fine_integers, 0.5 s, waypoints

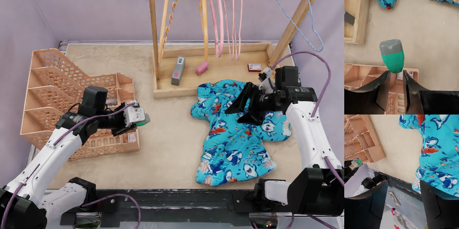R 252 -203 198, 36 57 -74, -20 -73 -66, 60. L 232 138 170, 30 -73 -61, -95 -20 -23, 22. Camera -159 9 961, 47 0 -88, 0 -100 0
25170,-20330,19803,-24008,4146,-3595,6013,23204,13791,17019,18679,-16918,11188,2238

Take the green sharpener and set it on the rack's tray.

22515,-15240,23480,-22118,6878,1074,5952,23609,5173,22655,14459,-15557,17620,843
